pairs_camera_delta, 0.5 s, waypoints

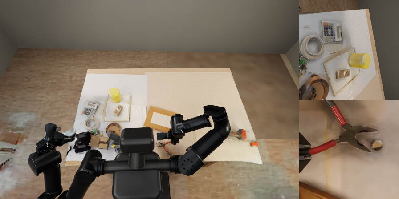R 178 322 1289, 3 48 88, -4 -88 48, 11. L -511 197 1071, 27 -34 90, 94 30 -16, 107. Camera 1308, 2 -51 -86

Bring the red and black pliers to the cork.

R: position x=-3 y=+5 z=+15 rotation rx=-1.7 ry=-2.4 rz=+1.0 grip=-11
